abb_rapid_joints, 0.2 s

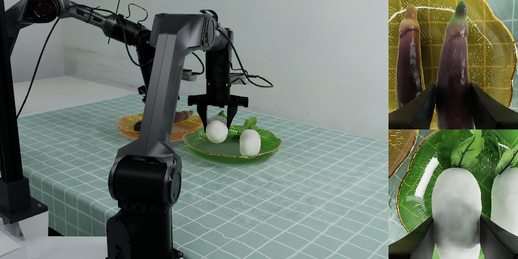R joints 28 126 -107 2 63 -11, 432 -59 73, 15 13 -98, 63 -78 0, 47. L joints -23 116 -88 6 50 -26, 425 129 65, 26 -2 -96, -1 -100 1, 39. Camera -415 -796 403, 69 66 -29, 69 -72 0
T_ROB_R: MoveAbsJ [27.9,125.8,-107.4,2.2,63.4,-11.4], vmax, fine, tool0;
T_ROB_R: g_MoveTo 47.1;
T_ROB_L: MoveAbsJ [-23.0,115.5,-87.9,5.6,50.5,-25.9], vmax, fine, tool0;
T_ROB_L: g_MoveTo 39.1;

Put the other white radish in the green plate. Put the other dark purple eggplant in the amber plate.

T_ROB_R: MoveAbsJ [28.0,128.6,-105.5,2.3,60.2,-11.4], vmax, fine, tool0;
T_ROB_R: g_MoveTo 2.9;
T_ROB_L: MoveAbsJ [-23.4,116.6,-83.7,6.5,45.0,-26.9], vmax, fine, tool0;
T_ROB_L: g_MoveTo 0.0;
